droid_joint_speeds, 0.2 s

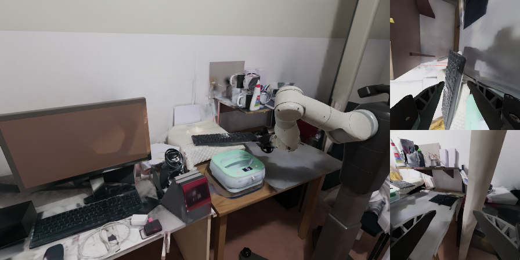R joints -124 -78 164 -125 26 30 76, 250 -408 258, 90 35 -26, 36 -93 1, 82. L joints -58 -30 102 -136 -39 30 47, 432 291 193, 92 0 -39, -39 -8 -92, 51. Camera -473 1065 744, 85 -34 -40, -37 -93 0

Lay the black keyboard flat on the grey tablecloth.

[0.00, 0.00, 0.00, 0.00, 0.00, 0.00, 0.00, 0.00, -0.43, -0.41, 0.98, 0.67, 0.63, -1.18, -0.31, 0.40]
